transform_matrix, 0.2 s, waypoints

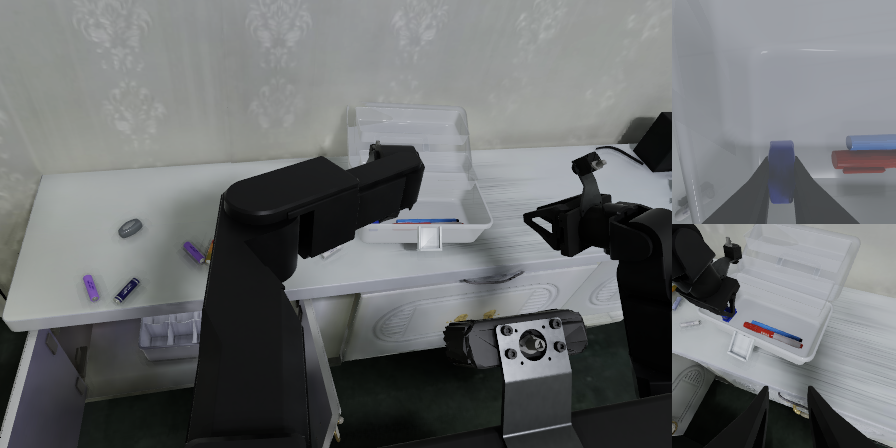R 507 -286 516, 77 28 -57, 34 -94 0, 29. L 663 -83 363, 18 -1 -98, -10 -100 0, 16. Base. Camera 80 193 1022, 64 -22 -73, -20 -97 12
right matrix: 0.538 0.339 0.772 0.507 0.195 -0.941 0.277 -0.286 0.820 0.002 -0.572 0.516; gripper: 0.029
left matrix: 0.979 -0.098 0.178 0.663 -0.097 -0.995 -0.014 -0.083 0.178 -0.003 -0.984 0.363; gripper: 0.016
base: 0.000 0.000 0.000

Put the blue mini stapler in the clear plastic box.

right gripper: 0.030
left matrix: 0.980 -0.099 0.175 0.662 -0.098 -0.995 -0.015 -0.084 0.176 -0.003 -0.984 0.361; gripper: 0.000
